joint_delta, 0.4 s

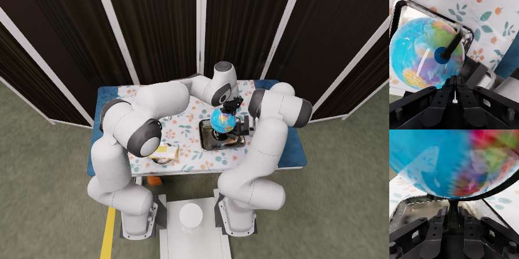R joints -19 38 -7 -131 72 97 145, 418 -207 43, 13 96 -24, 99 -13 0, 17. L joints -21 18 -28 -110 -7 134 -114, 418 -245 236, -6 -25 -97, 46 -86 20, 2. Camera -188 -35 1235, 46 -1 -89, -3 -100 -1

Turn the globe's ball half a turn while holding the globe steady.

R499510495502482497493483 L558462451443488510837499
